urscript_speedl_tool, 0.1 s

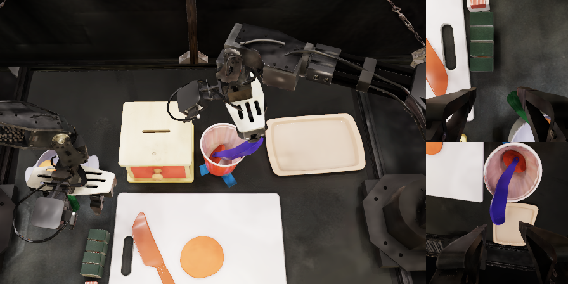R 82 676 363, 15 98 -11, -16 13 98, 45. L -244 783 231, -3 94 -34, -100 0 8, 49. Camera 866, 2 90 44, 100 -2 0

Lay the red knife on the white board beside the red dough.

speedl(in_tool([0.000, -0.005, 0.004, 0.00, 0.00, 0.00]), a=5) # right
rq_move(53) # right
speedl(in_tool([0.000, 0.000, 0.000, 0.00, 0.00, 0.00]), a=5) # left
rq_move(32) # left
